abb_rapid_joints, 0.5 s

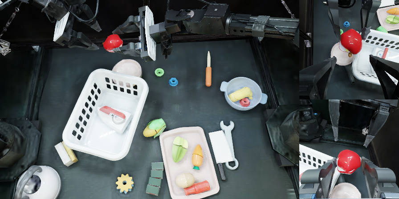R joints -33 16 5 80 25 79, 237 92 243, 7 91 -40, 98 0 18, 46. L joints 56 -8 17 -42 63 71, 241 147 255, -7 -69 -72, -100 7 3, 61. Camera -226 4 791, 44 0 -90, -4 -100 -2
T_ROB_R: MoveAbsJ [-32.9,16.0,4.7,79.7,25.1,78.7], vmax, fine, tool0;
T_ROB_R: g_MoveTo 45.9;
T_ROB_L: MoveAbsJ [55.5,-8.3,16.7,-41.7,63.0,70.7], vmax, fine, tool0;
T_ROB_L: g_MoveTo 60.6;

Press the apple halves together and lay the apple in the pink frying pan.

T_ROB_R: MoveAbsJ [-33.2,16.6,3.5,79.4,26.0,67.0], vmax, fine, tool0;
T_ROB_R: g_MoveTo 34.7;
T_ROB_L: MoveAbsJ [57.1,-5.2,18.1,-39.2,65.0,67.9], vmax, fine, tool0;
T_ROB_L: g_MoveTo 61.4;
